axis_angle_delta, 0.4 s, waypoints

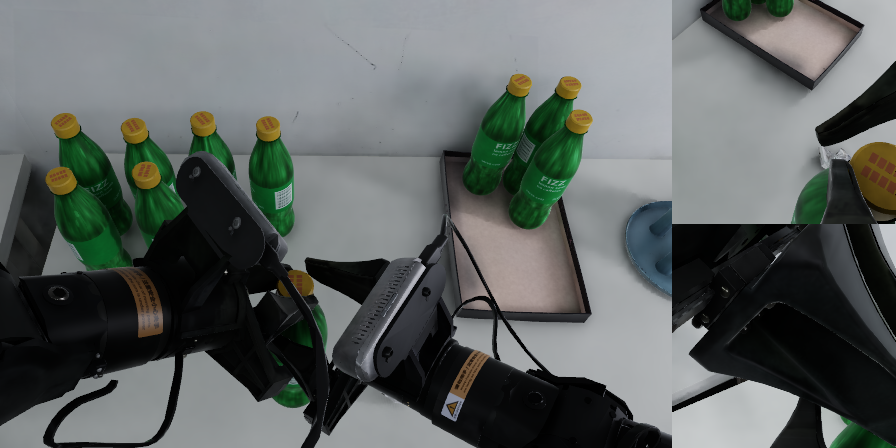R 203 -3 311, 56 80 -22, 82 -57 1, 62. L 202 2 331, 42 -64 -65, -83 -56 1, 27. Camera 2 -8 721, 56 -6 -83, -4 -100 5

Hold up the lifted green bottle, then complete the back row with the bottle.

right position: -2.8 -3.1 -4.0; rotation: -0.78 0.62 0.11 9.5; gripper: 7.6
left position: 0.6 0.0 3.0; rotation: -0.80 -0.57 0.18 6.2; gripper: 0.0
